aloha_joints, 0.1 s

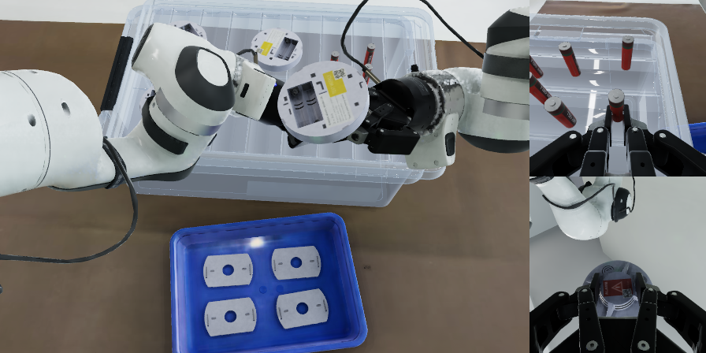R joints 6 2 10 -126 100 60 66, 340 -28 453, -52 73 44, -77 -62 12, 46. L joints -13 10 -25 -117 -72 140 107, 510 -58 202, 5 -82 -57, -100 -6 0, 13. Camera 1 13 910, 50 4 -87, 7 -100 -1
[-0.231, 0.168, -0.436, -2.043, -1.262, 2.448, 1.863, 0.15, 0.099, 0.043, 0.171, -2.206, 1.741, 1.044, 1.146, 0.52]

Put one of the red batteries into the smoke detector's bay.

[-0.228, 0.153, -0.434, -2.041, -1.250, 2.433, 1.841, 0.00, 0.099, 0.043, 0.170, -2.206, 1.741, 1.044, 1.146, 0.06]
